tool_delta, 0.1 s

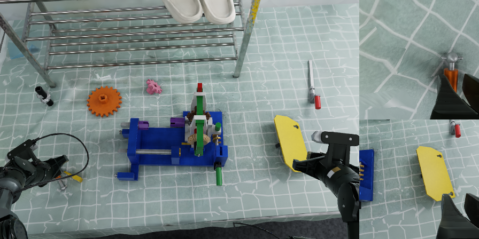R 321 692 228, 9 80 60, 99 -2 -12, 22. L -378 878 242, 1 96 28, 83 -16 54, 24. Camera 899, -1 90 43, 100 1 0

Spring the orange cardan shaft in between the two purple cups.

R500500500500500500501 L498500502500499499499
